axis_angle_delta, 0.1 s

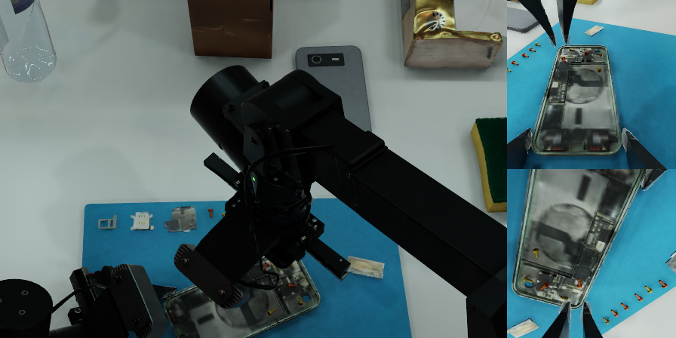R 347 -40 45, -1 0 -100, 70 72 -1, 10. L 275 52 12, 38 -83 -41, -91 -41 0, 73. Camera 3 0 860, 47 -2 -88, -1 -100 2

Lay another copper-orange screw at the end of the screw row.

right position: -0.6 0.4 0.2; rotation: 0.04 -0.10 -0.99 5.2; gripper: 1.0
left position: 0.0 0.0 0.0; gripper: 6.1
